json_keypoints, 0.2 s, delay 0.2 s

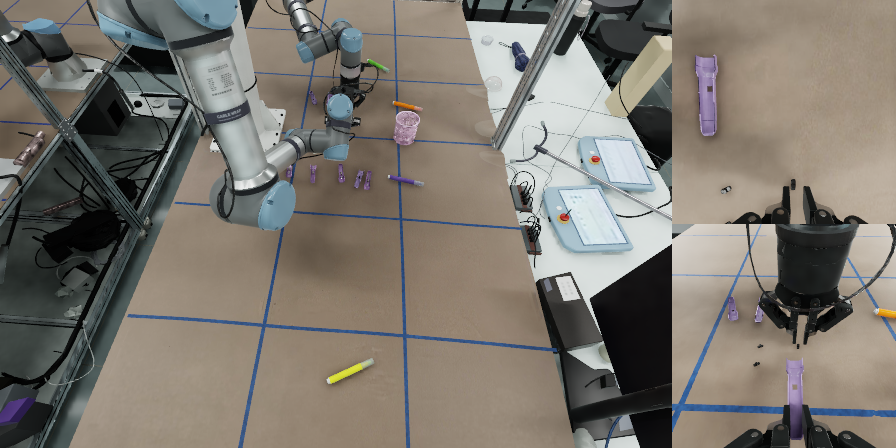R 377 -32 83, 1 64 -76, 100 -1 0, 16. L 393 112 35, 0 0 -100, 99 -10 0, 17. Camera 419 -1125 1005, -3 56 -83, 100 7 1
{"right": {"points": [375.6, -109.6, 175.1, 359.0, -32.1, 83.3, 394.5, -32.5, 83.4]}, "left": {"points": [392.5, 112.0, 154.6, 410.8, 110.0, 34.6, 374.2, 113.8, 34.6]}}

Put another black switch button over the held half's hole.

{"right": {"points": [375.6, -109.4, 175.0, 366.7, -31.9, 83.2, 386.7, -32.1, 83.3]}, "left": {"points": [391.2, 112.0, 134.2, 409.3, 110.0, 14.2, 372.9, 113.8, 14.3]}}
